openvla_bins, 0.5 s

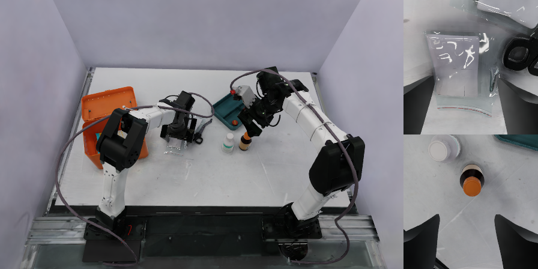R 191 -29 932, -37 29 88, 55 -69 46, 63. L -99 22 1068, 1 27 96, 98 18 -6, 78. Camera 940, 3 -52 -85

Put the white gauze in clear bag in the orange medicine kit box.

128 128 128 128 128 128 189 126 118 103 122 126 130 111
